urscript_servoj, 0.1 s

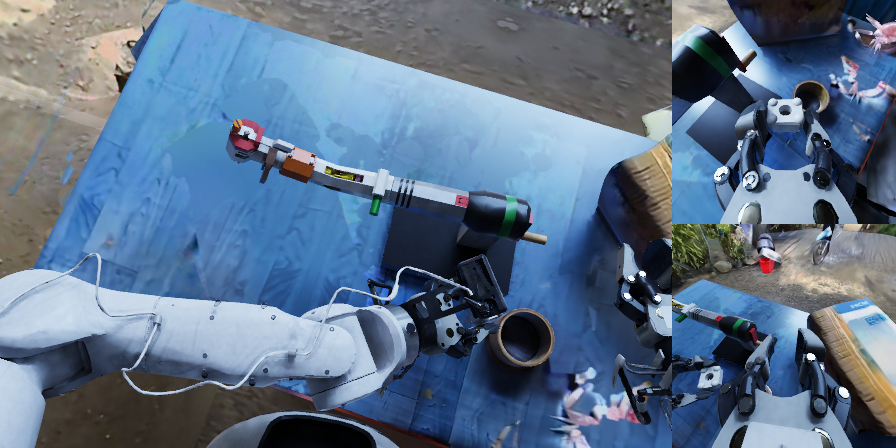R joints 11 13 -22 -127 -11 10 1, 457 -341 244, 93 27 -26, 27 -96 0, 30. L joints 23 -76 0 -100 31 26 -26, 381 -189 126, 44 -75 -50, -87 -50 -1, 48. Camera 232 -15 857, 30 5 -95, 17 -98 0
servoj([0.1984, 0.2223, -0.3886, -2.2176, -0.1871, 0.1810, 0.0152]) # right
rq_move(192) # right
servoj([0.4015, -1.3179, 0.0036, -1.7473, 0.5496, 0.4473, -0.4526]) # left
rq_move(154) # left

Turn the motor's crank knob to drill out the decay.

rq_move(190) # right
servoj([0.4036, -1.5367, 0.0083, -1.5847, 0.5557, 0.4980, -0.4818]) # left
rq_move(250) # left
